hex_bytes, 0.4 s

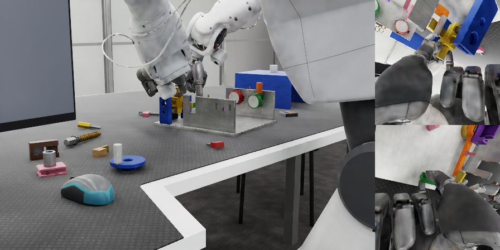R 23 209 1332, 32 90 -28, 62 -42 -66, 11, tips -47 -88 192, -47 -108 194, -28 -79 94, -8 -80 88, 11 -86 81. L -30 167 1263, 37 76 53, -78 -6 62, 12, tips -45 88 187, -46 112 189, -26 85 90, -5 87 85, 13 92 75. Camera 251, 0 20 98, 100 0 0

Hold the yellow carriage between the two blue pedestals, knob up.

82C7FF803800800800FED800800800800800800800800800800800800800800800800800800800800800FFF800800800800800800800800800800800800800800800
